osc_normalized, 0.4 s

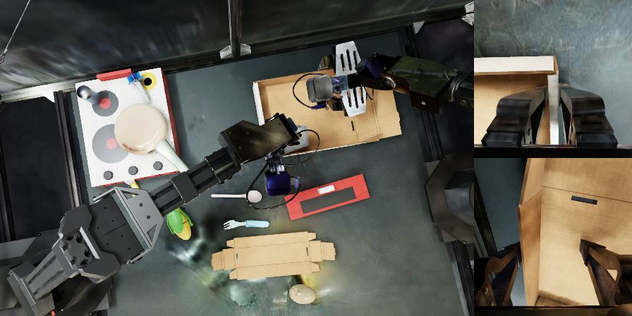R 319 -196 24, 25 27 -93, -96 -7 -28, 62. L 206 -29 17, -1 1 -100, 4 100 1, 8. Camera 131 54 767, 7 -2 -100, -19 -98 0

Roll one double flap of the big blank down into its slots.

[0.073, 0.022, 0.149, 0.047, -0.061, -0.011, -0.98, -0.018, 0.003, -0.019, 0.016, 0.009, -0.008, 1.00]
